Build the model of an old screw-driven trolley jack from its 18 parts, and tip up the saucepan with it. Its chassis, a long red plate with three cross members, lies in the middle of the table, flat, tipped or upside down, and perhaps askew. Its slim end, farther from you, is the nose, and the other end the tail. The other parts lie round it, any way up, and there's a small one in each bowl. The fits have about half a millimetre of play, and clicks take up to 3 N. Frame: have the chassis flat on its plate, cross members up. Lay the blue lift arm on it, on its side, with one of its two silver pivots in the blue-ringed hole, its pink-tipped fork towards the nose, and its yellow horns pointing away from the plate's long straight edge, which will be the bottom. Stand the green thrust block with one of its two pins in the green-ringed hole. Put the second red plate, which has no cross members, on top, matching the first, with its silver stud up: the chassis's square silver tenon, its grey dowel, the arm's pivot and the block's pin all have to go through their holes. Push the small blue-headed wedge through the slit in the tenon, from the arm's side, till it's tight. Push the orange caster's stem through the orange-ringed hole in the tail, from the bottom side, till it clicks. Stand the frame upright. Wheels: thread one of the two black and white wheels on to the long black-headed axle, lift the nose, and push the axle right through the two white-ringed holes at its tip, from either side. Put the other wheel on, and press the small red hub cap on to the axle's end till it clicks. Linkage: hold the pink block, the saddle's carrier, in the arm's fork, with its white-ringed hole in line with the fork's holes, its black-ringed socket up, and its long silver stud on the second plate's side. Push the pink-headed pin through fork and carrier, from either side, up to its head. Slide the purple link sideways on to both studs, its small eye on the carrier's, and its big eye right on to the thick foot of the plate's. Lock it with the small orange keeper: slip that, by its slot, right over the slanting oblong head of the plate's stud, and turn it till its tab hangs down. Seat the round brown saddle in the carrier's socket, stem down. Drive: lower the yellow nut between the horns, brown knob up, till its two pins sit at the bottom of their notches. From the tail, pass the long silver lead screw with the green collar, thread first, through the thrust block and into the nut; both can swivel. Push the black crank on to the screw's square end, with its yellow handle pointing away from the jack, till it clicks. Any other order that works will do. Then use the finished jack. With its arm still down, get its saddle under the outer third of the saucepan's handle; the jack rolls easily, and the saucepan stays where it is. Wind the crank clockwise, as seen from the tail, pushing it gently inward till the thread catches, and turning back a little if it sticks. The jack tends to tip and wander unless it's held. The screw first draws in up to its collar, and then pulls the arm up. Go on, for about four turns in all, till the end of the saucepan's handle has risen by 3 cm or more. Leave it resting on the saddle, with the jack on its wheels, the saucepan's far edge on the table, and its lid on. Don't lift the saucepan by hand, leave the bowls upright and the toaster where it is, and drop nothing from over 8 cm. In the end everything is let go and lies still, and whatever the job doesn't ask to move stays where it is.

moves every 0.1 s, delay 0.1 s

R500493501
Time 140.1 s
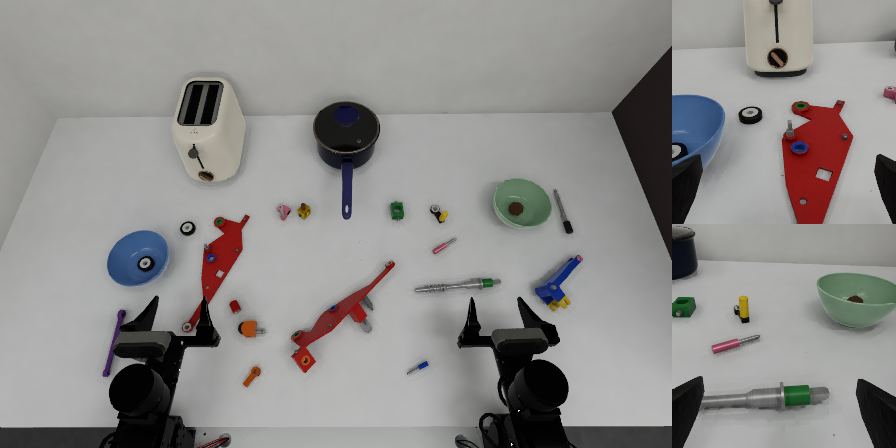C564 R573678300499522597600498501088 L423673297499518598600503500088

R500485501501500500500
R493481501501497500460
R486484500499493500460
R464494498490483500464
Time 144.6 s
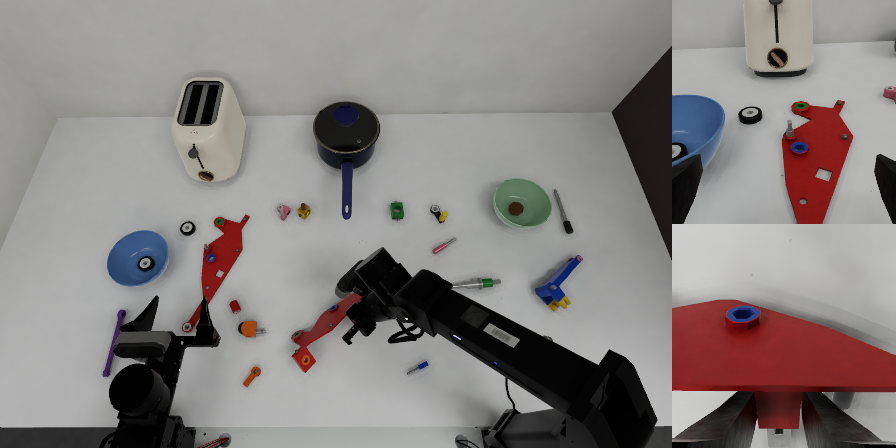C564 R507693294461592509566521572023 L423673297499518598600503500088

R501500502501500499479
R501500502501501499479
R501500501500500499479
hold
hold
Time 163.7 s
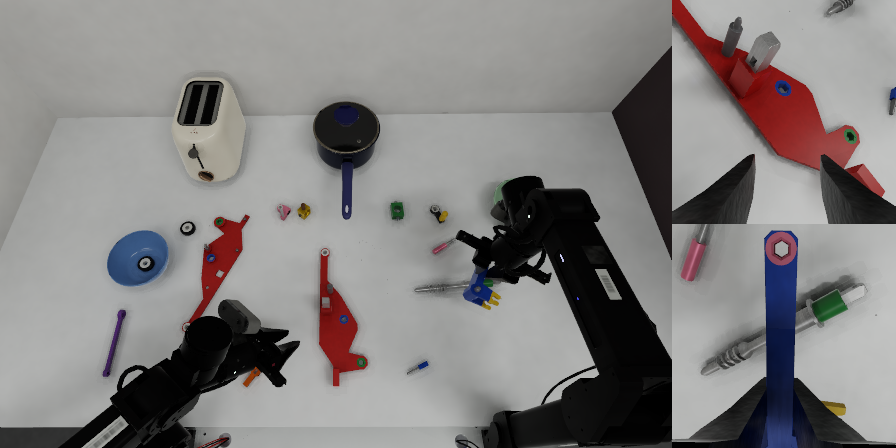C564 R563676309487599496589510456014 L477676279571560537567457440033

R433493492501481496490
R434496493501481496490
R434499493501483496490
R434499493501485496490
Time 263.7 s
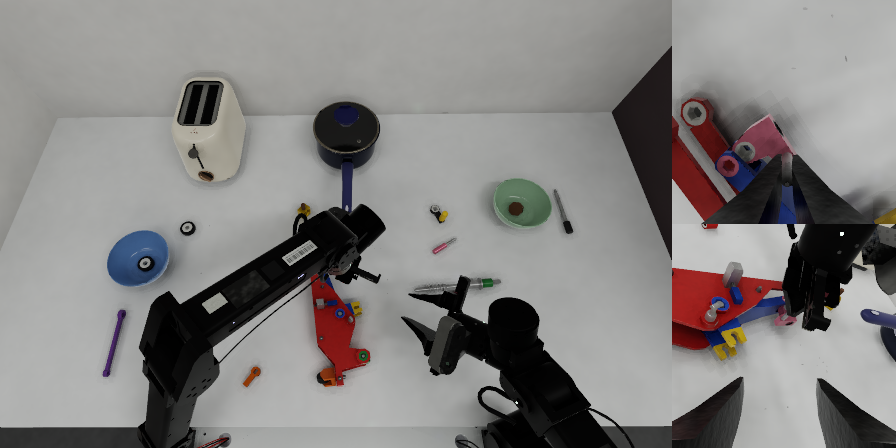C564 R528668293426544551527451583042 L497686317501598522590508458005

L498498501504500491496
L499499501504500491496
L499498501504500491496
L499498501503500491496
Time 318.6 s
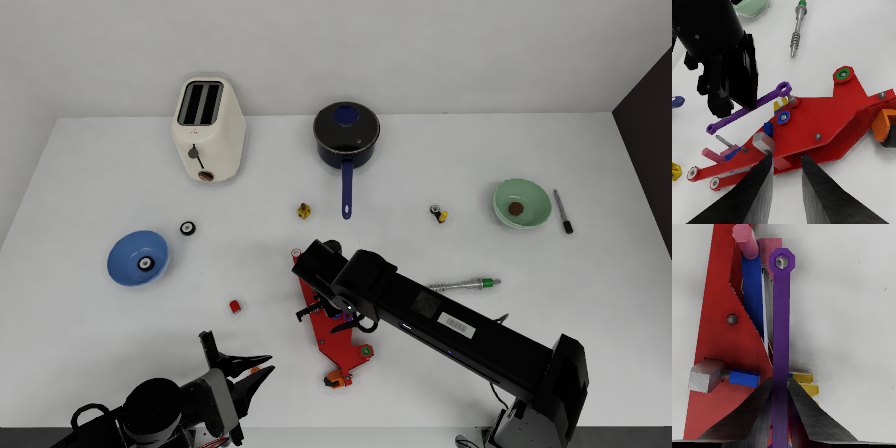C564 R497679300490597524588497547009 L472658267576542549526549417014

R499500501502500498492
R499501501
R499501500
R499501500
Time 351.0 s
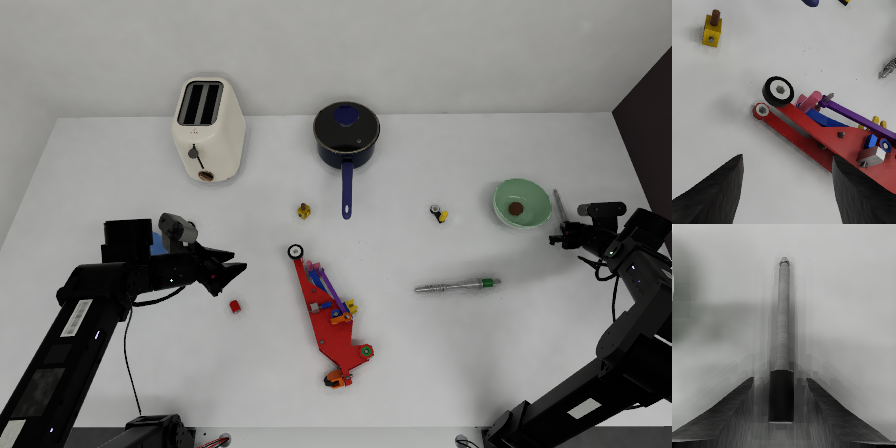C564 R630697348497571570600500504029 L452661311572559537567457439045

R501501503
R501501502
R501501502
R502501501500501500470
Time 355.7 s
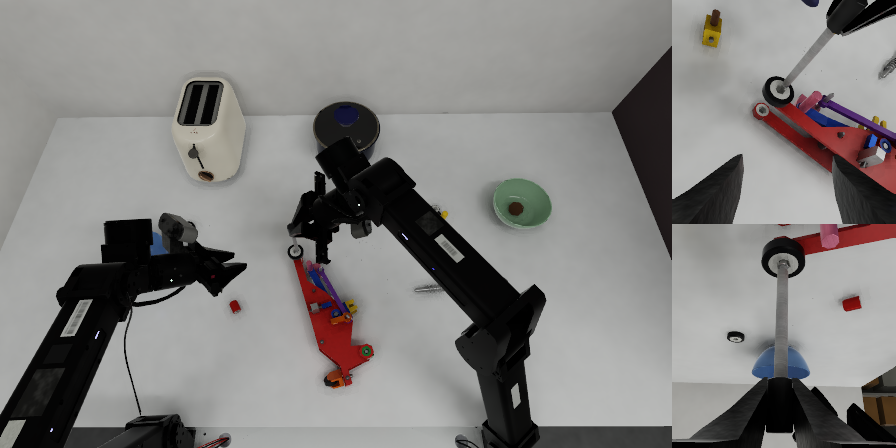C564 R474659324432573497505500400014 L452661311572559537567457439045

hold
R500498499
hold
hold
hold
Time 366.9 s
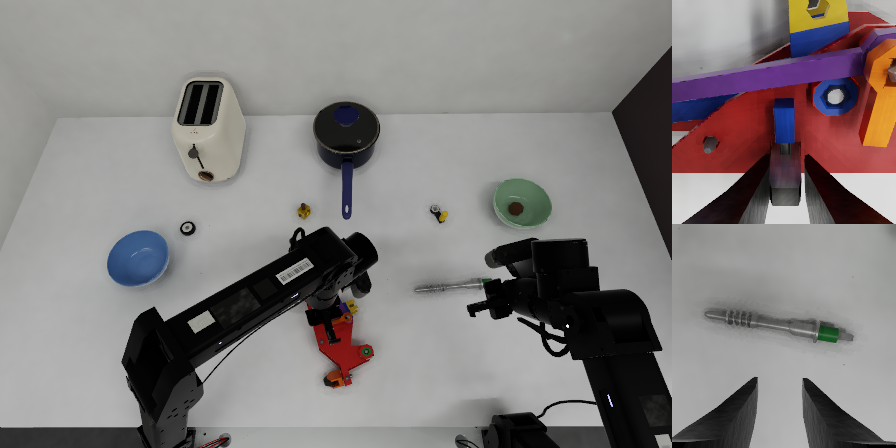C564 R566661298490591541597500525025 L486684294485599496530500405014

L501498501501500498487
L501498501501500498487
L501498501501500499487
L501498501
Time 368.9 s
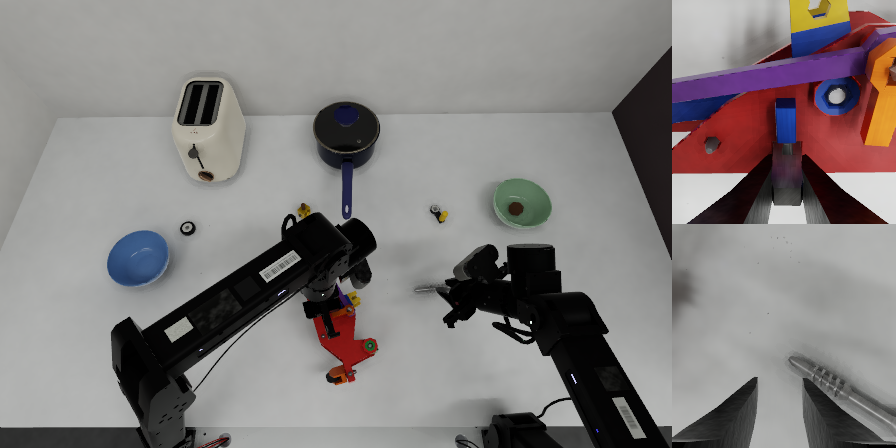C564 R544675304443574537572523565025 L487672295493600496532499405014

R470508510511481513500 L508492500499494472490
R479505506507487508500 L513498501500496469490
R489502502504494504500 L515502501501498468490
R495501499501497502500 L517502502503499467490
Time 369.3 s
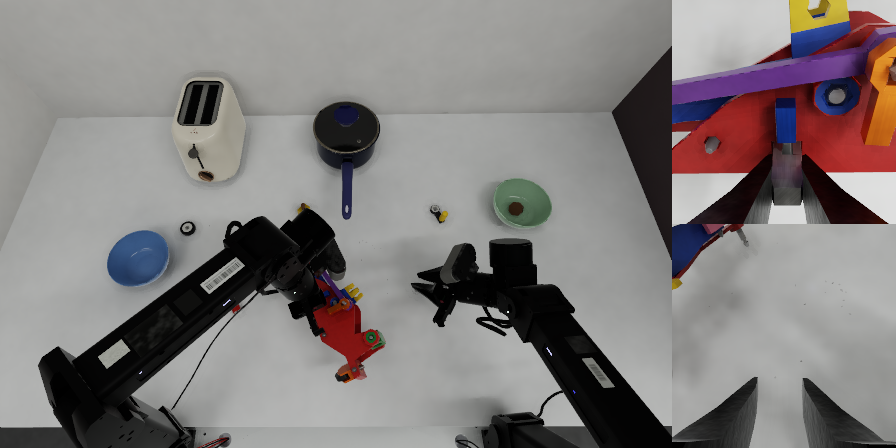C564 R534678307426560531553523582025 L486670294524597496538487409014

R497500498 L519502504506501466490
R498500498 L520502505507503465490
R498500499 L520502505509506465490
R498500498 L520502504511508465490
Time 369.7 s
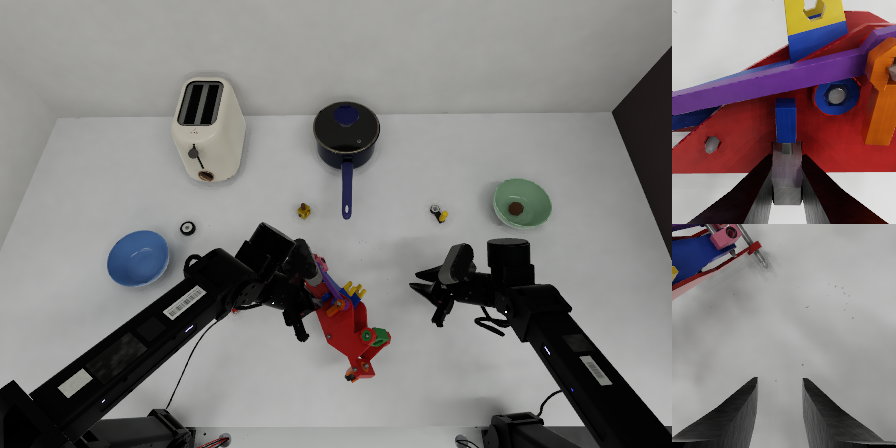C564 R534679307425559531552523582025 L488675294556582502534479409014

L520502504514510465490
L519501504516512465490
L518502503517513468490
L516503502517514470490
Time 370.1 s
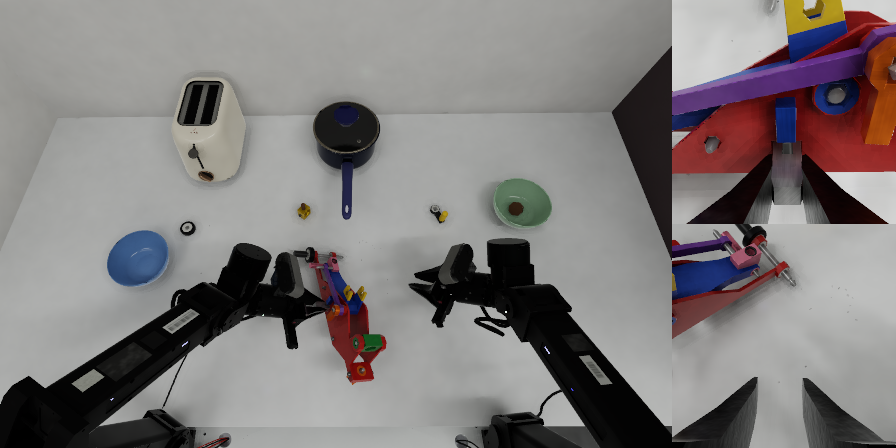C564 R533678307425559530551523583025 L492682295584554506519482403014

L513508500517515473490
L510510499517515476490
L507506497513511483490
L504503495508507490490
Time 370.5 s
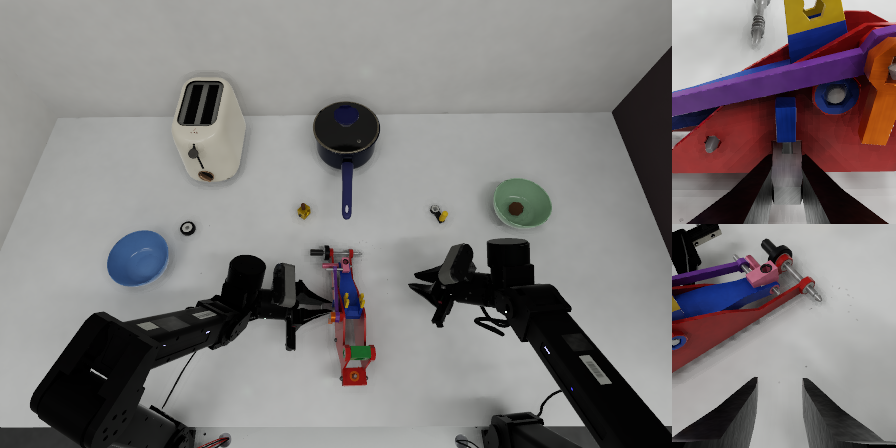C564 R533678307425559530551524583025 L495690296594533503505494400014

L503498495504505494490
L502495494503505495490
L502494494502505496490
L502494494502504496490
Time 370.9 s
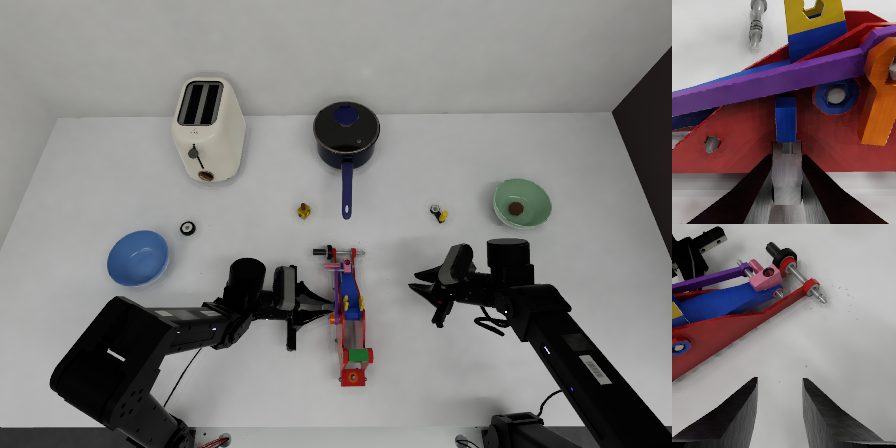C564 R533678307425559530551524583025 L495691296595531503504496400014

L502494494501504496490
L502494494502504496490
L501496495501504496490
L500498497500502498490
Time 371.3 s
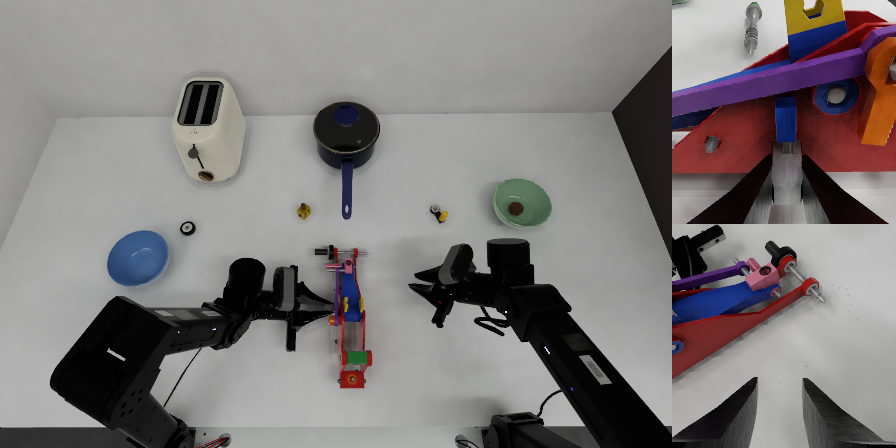C564 R533678307425559530551524583025 L495690295596529501502497400014

hold
hold
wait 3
L501502500
L501505500501501501490
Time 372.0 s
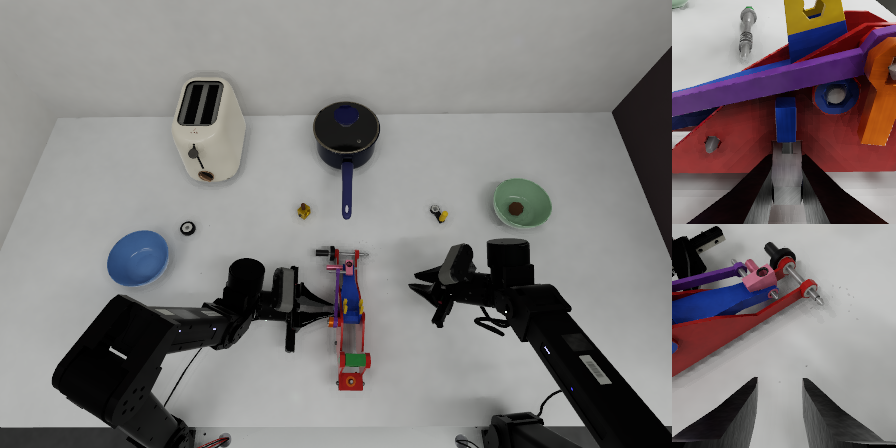C564 R533678307425559530551524583025 L495690295596528500501498400014

L501507500
L501508499
L501508500
L502505501
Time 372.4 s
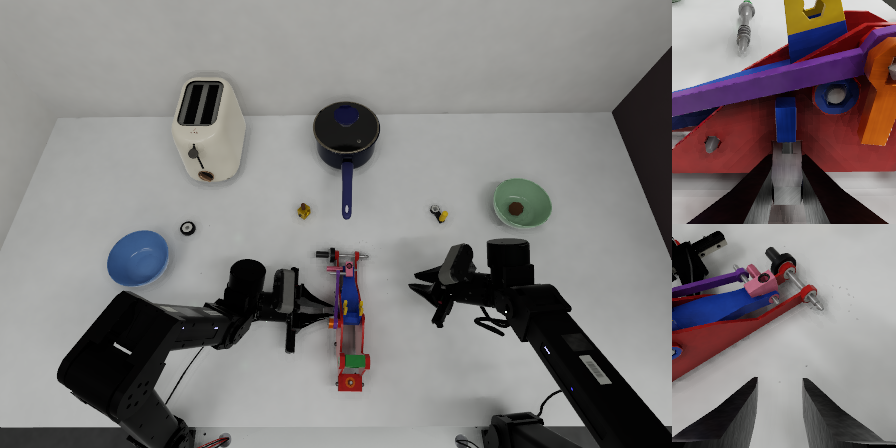C564 R533678307425559530551524583025 L495692295596529499500497400014

L501503500
L501502500
L501502500
L501502500
L501502500
L501502500
hold
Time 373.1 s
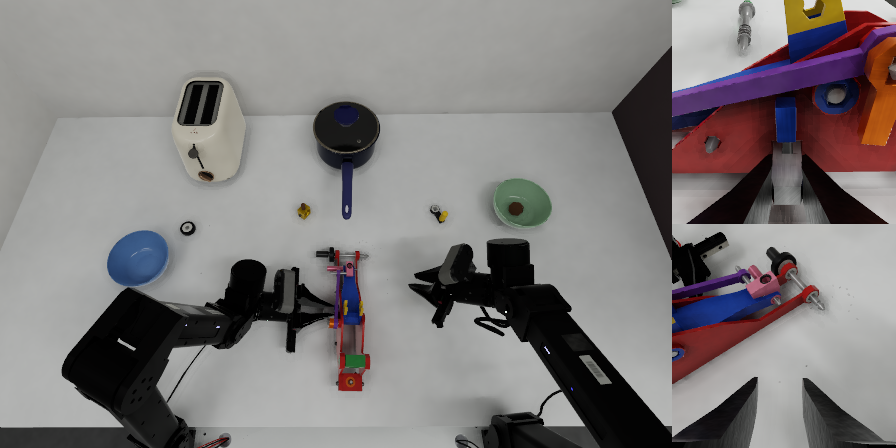C564 R533678307425559530551524583025 L496692295596528499500498400014

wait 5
L499501500500500501514
L499501500500500501514
L499502500499499501510
L499503501
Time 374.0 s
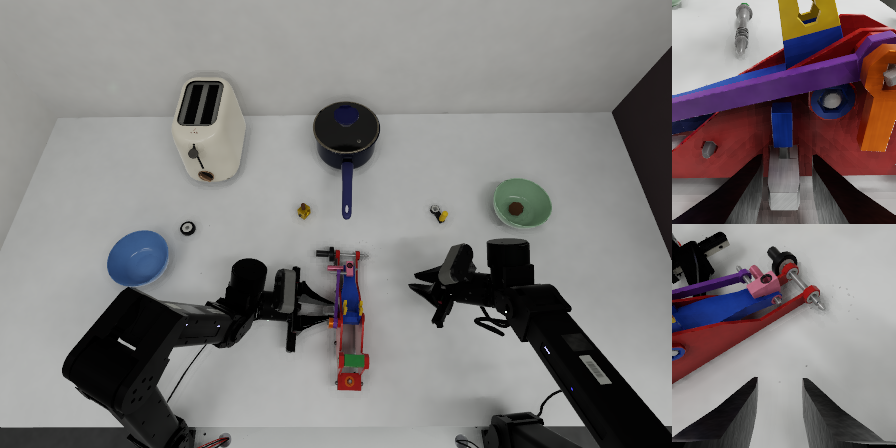C564 R533678307425559530551524583025 L496692295596528498498499400025

L499502501
L499502501
L499502500
hold
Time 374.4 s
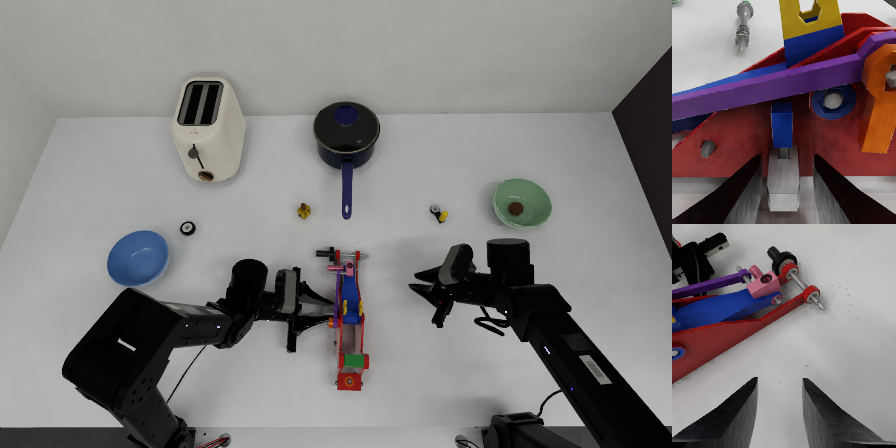C564 R533678307425559530551524583025 L496692295596529499499498400025

hold
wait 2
L493498500
L486496501
L469491505498494504524
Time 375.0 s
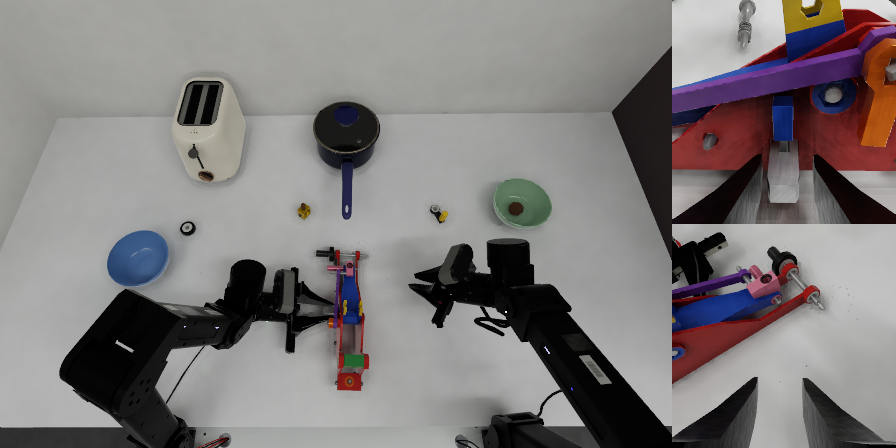C564 R533678307425559530551524583025 L493692295596529500501498400025

L457489507495487508524
L444488519489477515513
L436491530484469521500
L432491537482467523500
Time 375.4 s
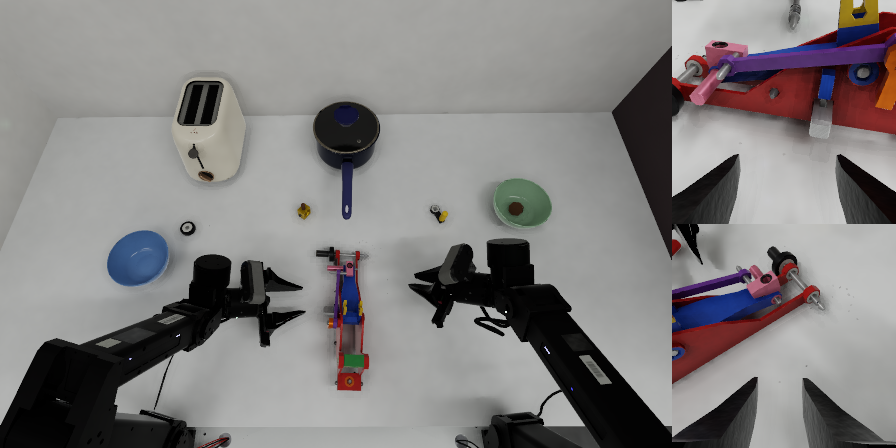C564 R533678307425559530551524583025 L477687301589542519524492403049

L432492538480468523500
L432493538479471523500
L432493538478474523500
L434496536477478522500
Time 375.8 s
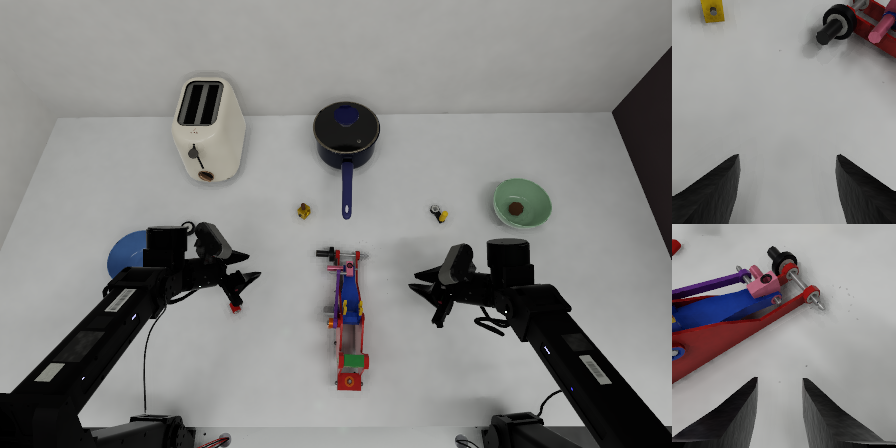C564 R533678307425559530551524583025 L448681321556574537567486427049

L437497534477480521500
L443498531478484520500
L447499528479487519500
L453503524480490518500
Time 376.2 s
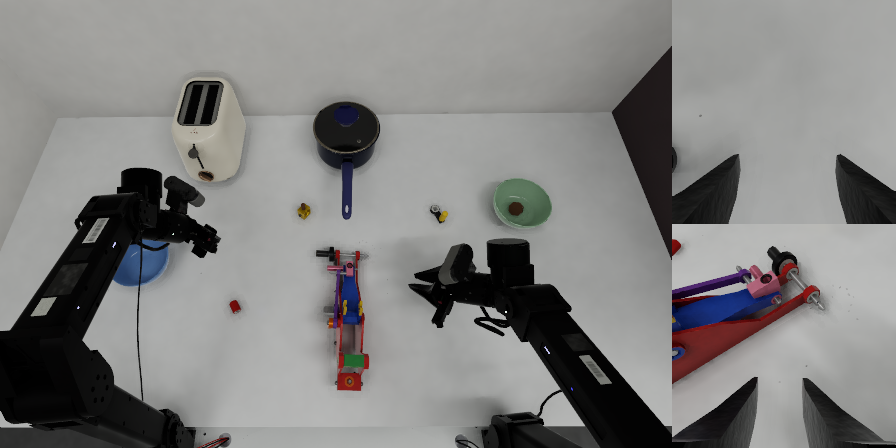C564 R533678307425559530551524583025 L425679336526593524585490448049

L457505520480492517500
L465513515481495516500
L471521511482497516500
L484522503487499510500
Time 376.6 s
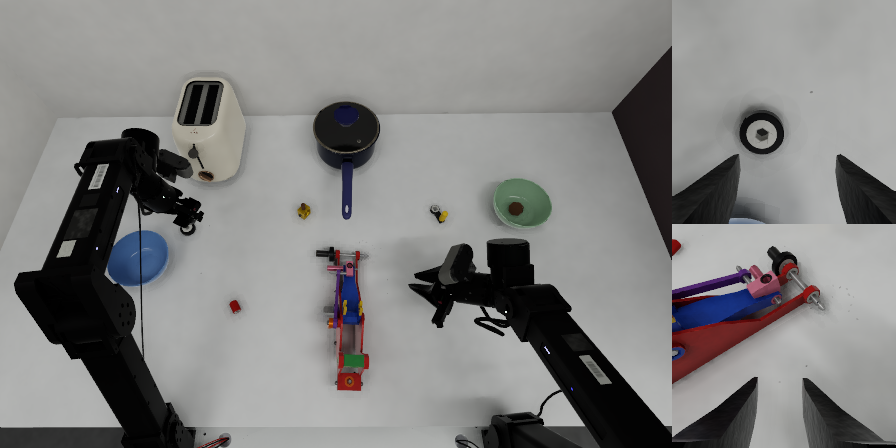C564 R533678307425559530551524583025 L411683345503600504590499455049

L494520497494500504500
L500509497
L500503500
hold
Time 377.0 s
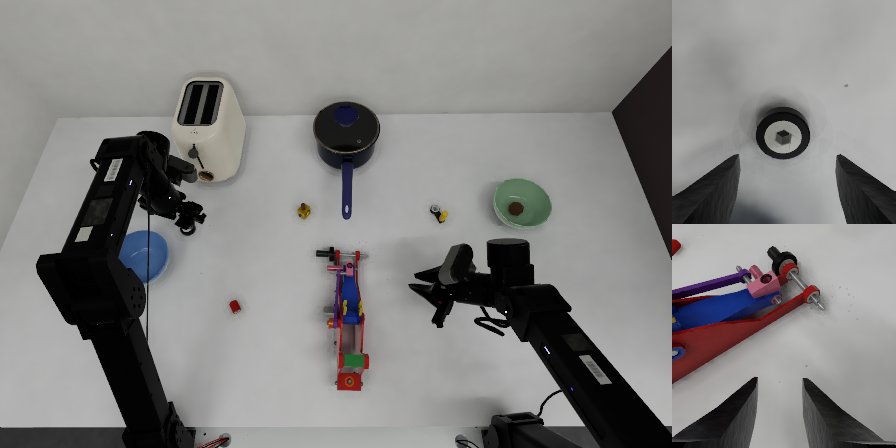C564 R533678307425559530551524583025 L410689344500600498590499455049

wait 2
L500503500
L500508500501500499500
L500512500
L500512501502500499500
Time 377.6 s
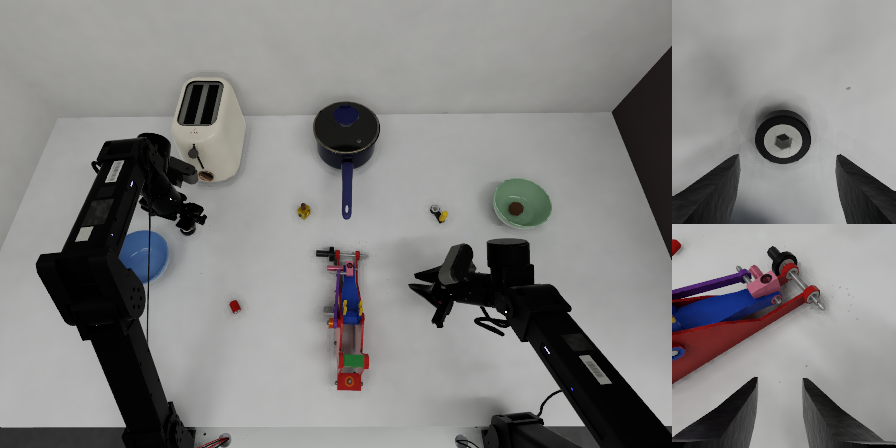C564 R533678307425559530551524583025 L410691344500600499590500456049

L500510502
L500508502
L500505501502501499500
L500505501
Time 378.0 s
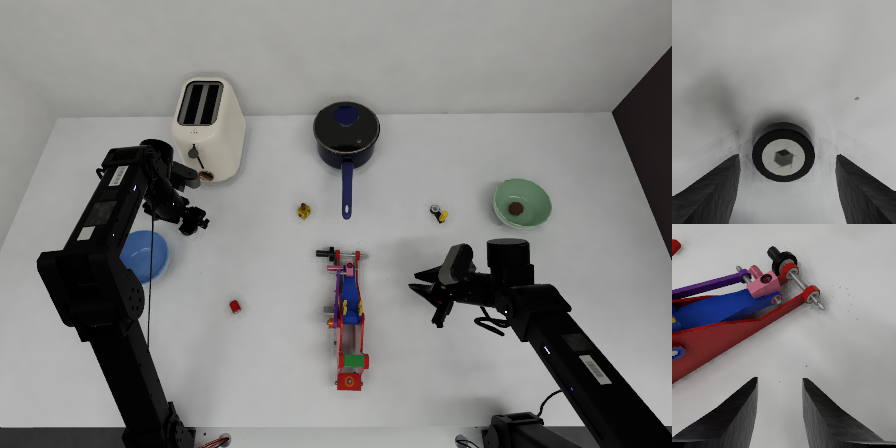C564 R533678307425559530551524583025 L410694344500600500590500455049

L500506501
L500507501
L500505501
L500503501
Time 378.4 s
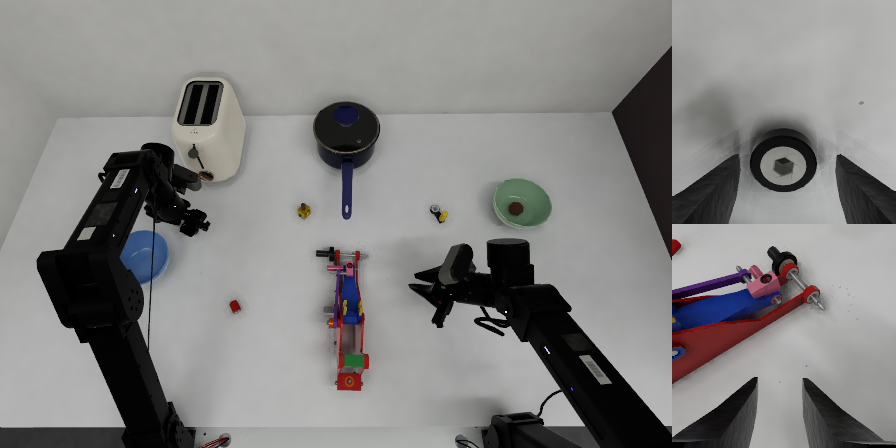C564 R533678307425559530551524583025 L409696344500600502589501455049

L500504500
L500504499
L500503499499500499460
L501503500499500499460
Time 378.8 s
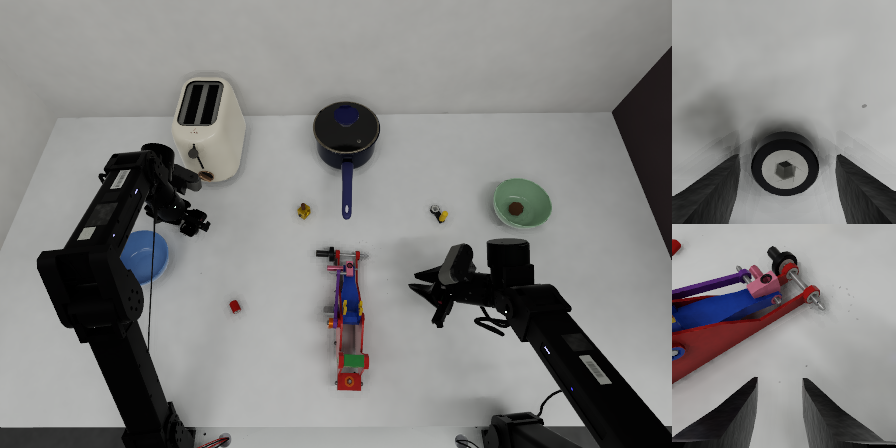C564 R533678307425559530551524583025 L409697344500600502589501455036

L501502500499500499465
L501502500499500499468
L501502499499500499468
L500502500500500499468
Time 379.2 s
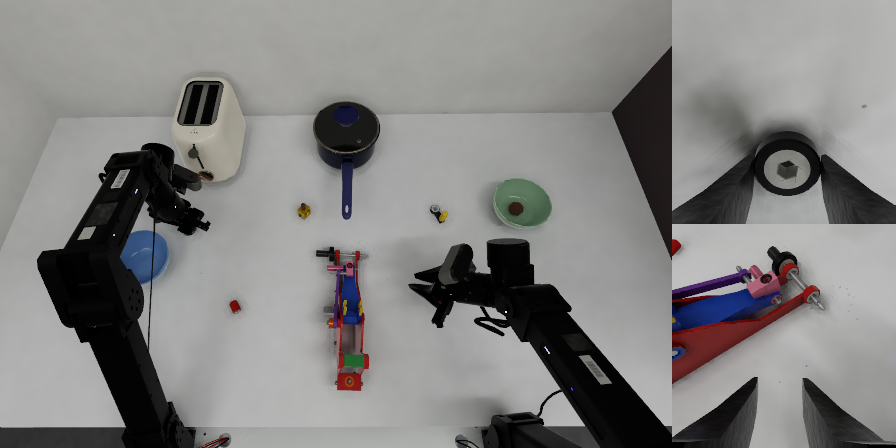C564 R533678307425559530551524583025 L409697344500600502589500455033

hold
hold
hold
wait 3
R495495499502498500520 L501492500500499499490
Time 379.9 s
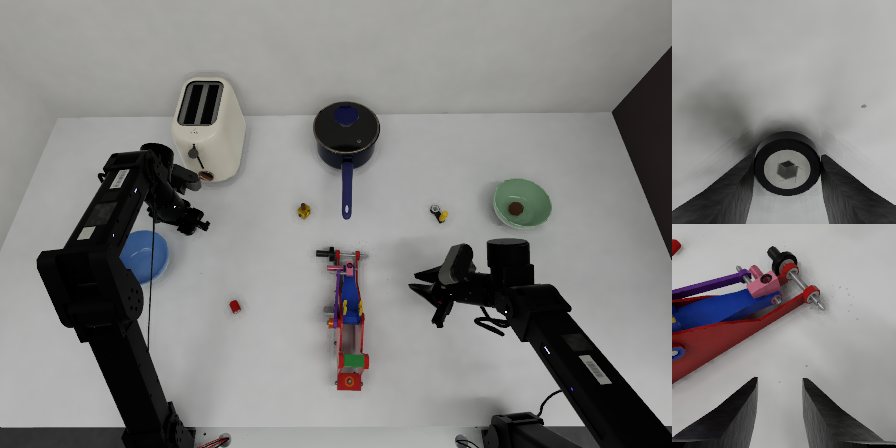C564 R533678307425559530551524583025 L409697344501600502589500455033

R490490498504495500520 L501483500501498499490
R480475495511489498511 L520470491507489490490
R472462492518484498500 L538459483513480483490
R465455490526481498500 L558458479516478476490
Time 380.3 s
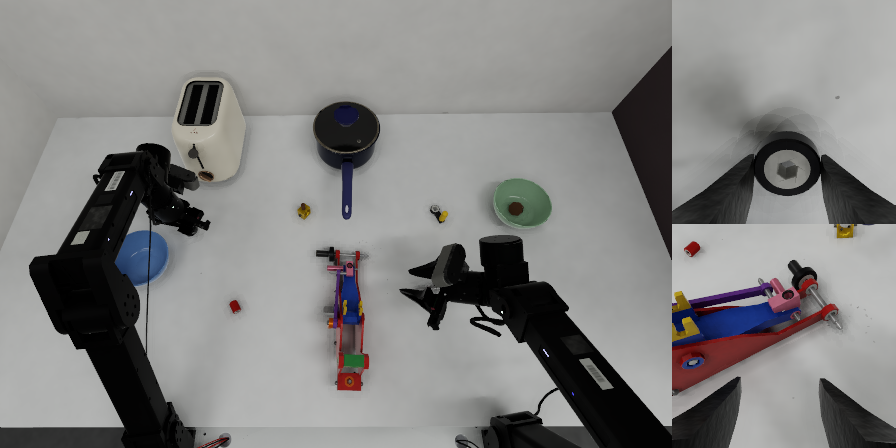C564 R528673305422557526542516589045 L414692341509599506592494462033

R462456490531479498500 L568465478516480473490
R463473497527483499500 L574473475511486471490
R465490504520487499500 L573474476509489471490
R476501507511494499500 L572475475505494471490
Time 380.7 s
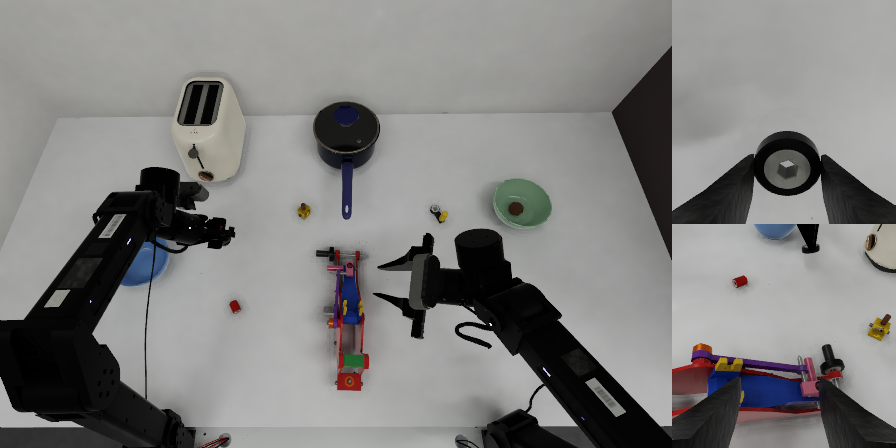C564 R512660301416549522516485598045 L439681330538589525592467480033

R485502508506499500500 L573474474502498472490
R494500506503501501500 L573475473499503473490
R498500504 L572475472497506475490
R500499503 L572475471495510477490
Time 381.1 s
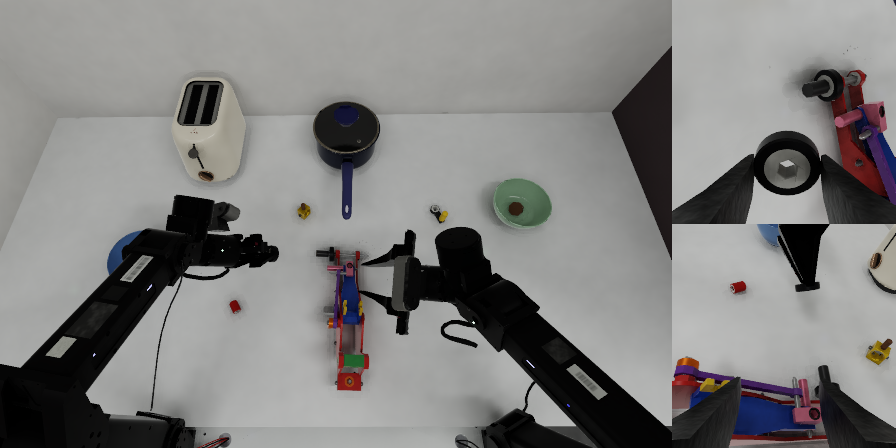C564 R507661303415548522513478597045 L468675319566571523575437480033

R500499503 L570474472494512479490
R500499503 L560476475495512484490
R500499503 L550479479495511488490
R500499502 L534482488498507493490
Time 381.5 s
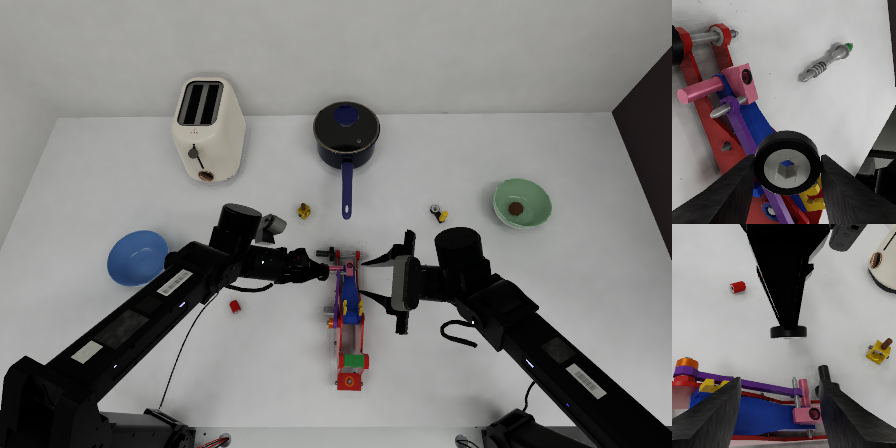C564 R507661303415548522513479597045 L495668306584554503553418477033

L523484494500504495490
L511489499501501498490
L505492501
L502493503
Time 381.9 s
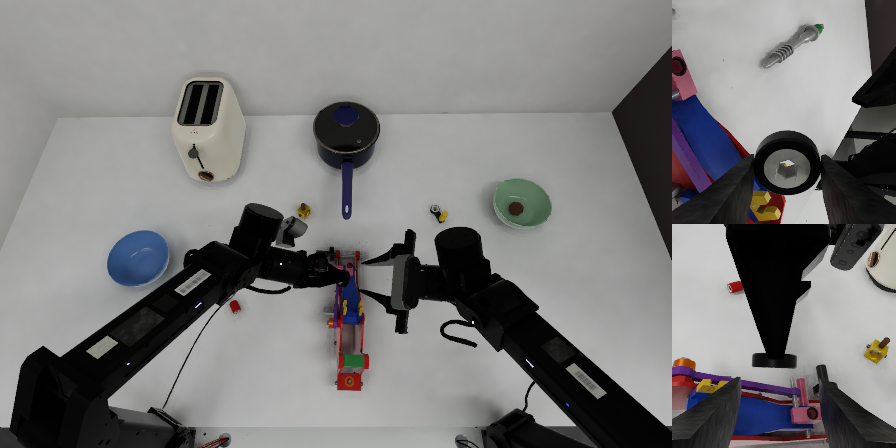C564 R507661304415548523514478597045 L500666304586551498549416477033

L501493503503500499490
L501493502503500499490
L501492502503500499490
L501493502
L501495502
L500498501
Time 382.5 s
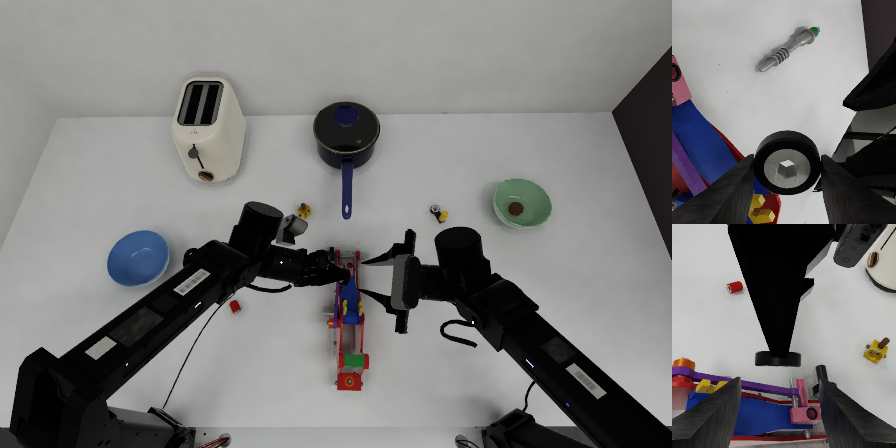C564 R507661304415548523514478597045 L500665305587550499548416476033

hold
hold
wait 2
R497501501499500499500
R494503502
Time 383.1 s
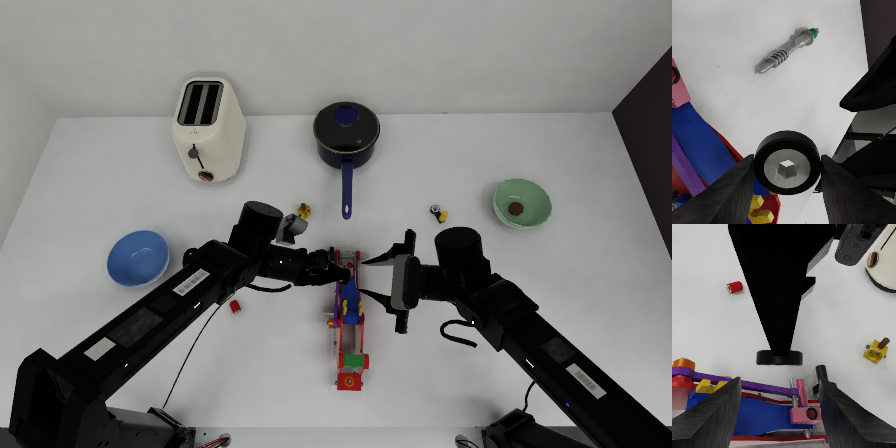C564 R507661304415548523514478597045 L500664305587550499548416475033

R491507502
R490507502498500499500
R491505502
R493504503
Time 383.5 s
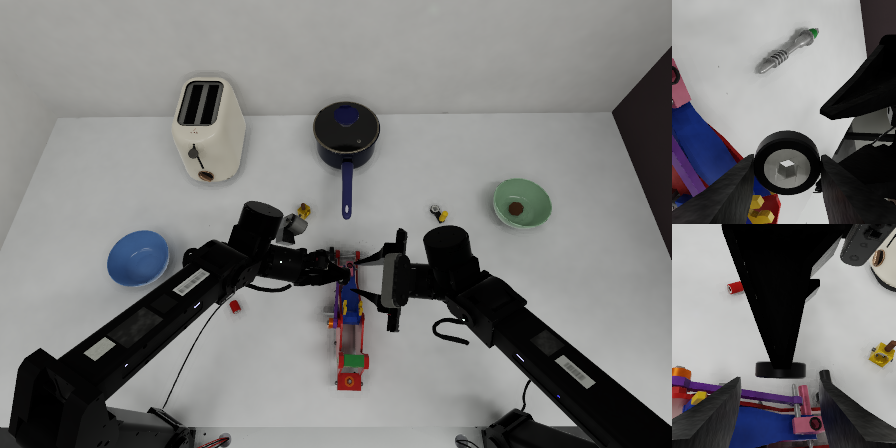C564 R503663304416549522513480597045 L500664305587550499548416475033

R494504503
R494504502
R495503502
R495504502
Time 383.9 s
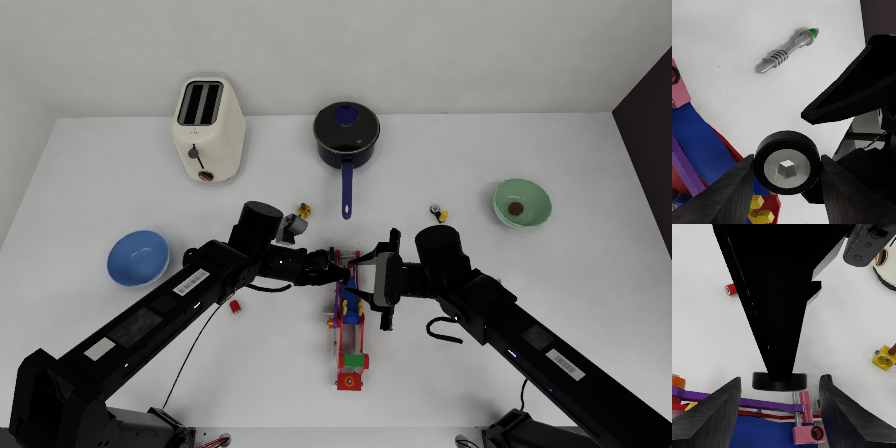C564 R501664305416549522513480597045 L500664305587550499548416475033

R495504502
R497503501500500500460
R499501501500500500460
R500501501500500500467
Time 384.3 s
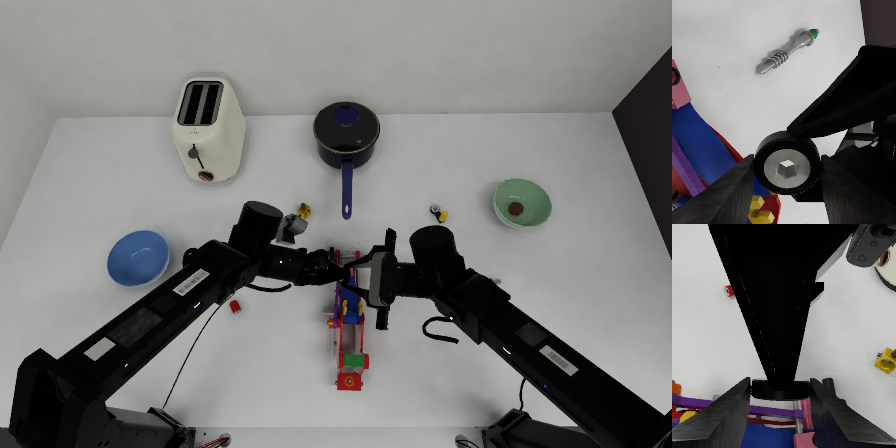C564 R500665305416549521513480597034 L500664305587550499548416475033

R500501501500500500467
R500501500500500500467
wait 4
L501500499500500500514
L501500499500500500509
L500500500500500500507
hold
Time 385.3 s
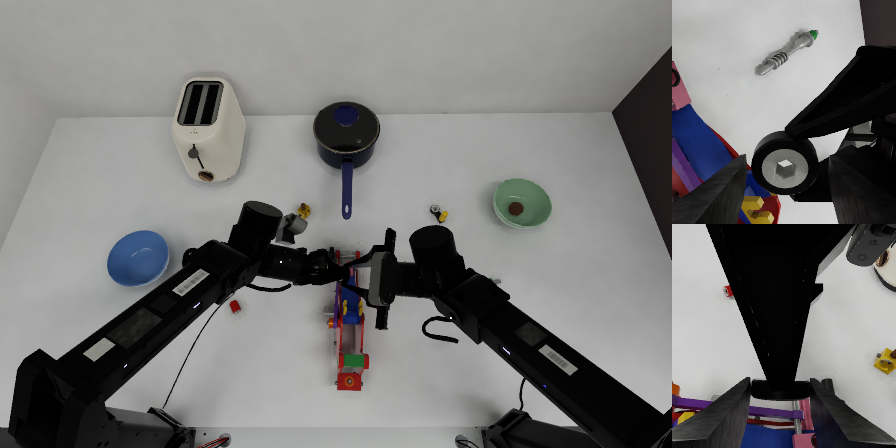C564 R499665306415549522513480597034 L500664305587550500548416475042

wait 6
R501499500 L492496500
R502499500 L484492500
R503498499 L472488504507501501488
R503497498 L464487507515504503488
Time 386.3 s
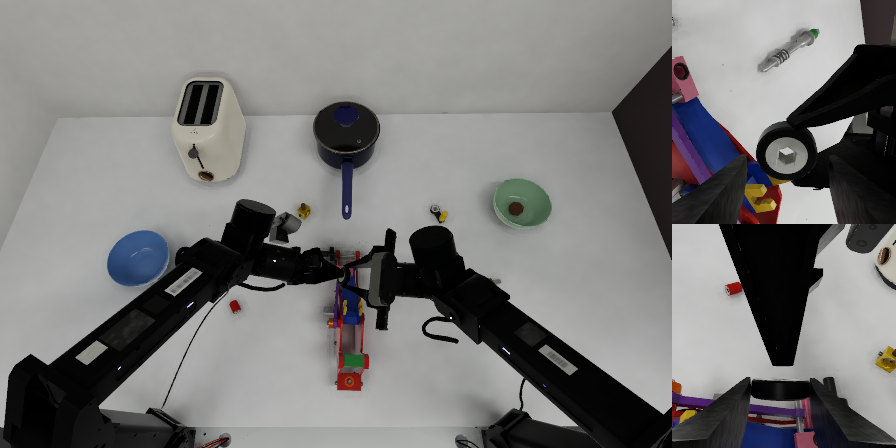C564 R500665305416550521513480597034 L495662305586550501549417473037

R511495499499501497490 L464502518529512507493
R519494500499503494490 L467518526539519510500
R533505513496505487490 L475533532543526512500
R542517525494506480490 L481539534543529513500
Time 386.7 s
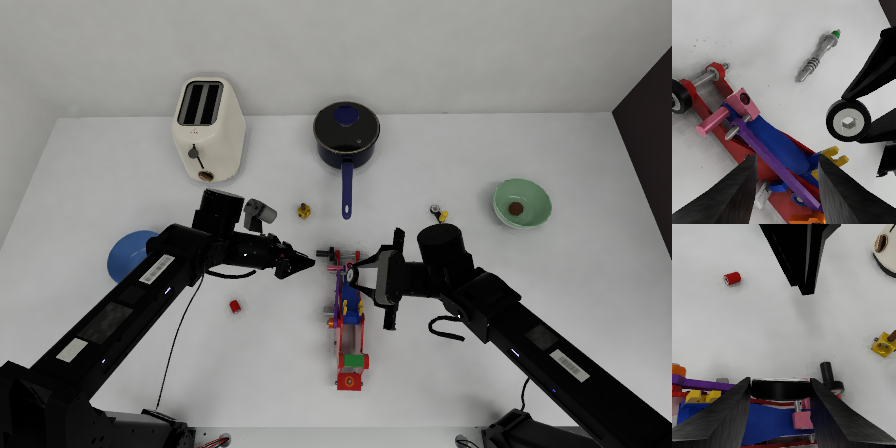C564 R507664307421556523515481597034 L483666315582557507547441434031

R542534534490504476490 L490542532542533511500
R537544535488500475490 L495543530540535510500
R526548533488495478490 L506540522532533508500
R516546529488491481490 L514536514526530506500
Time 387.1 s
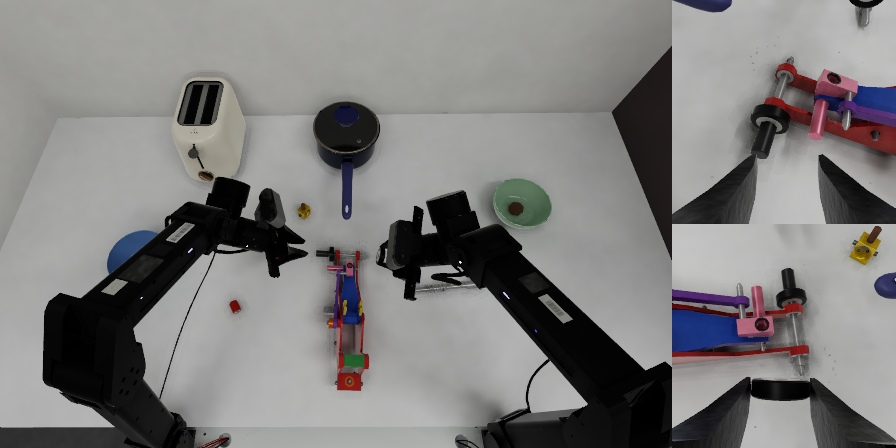C564 R519677321440578518515489598034 L481680325577564504521481404031

R501539518490489486490 L516526504514518503500
R491534508493489490490 L514517499506508501500
R488522500496493496490 L507508500
R490514499498497499490 L501506500
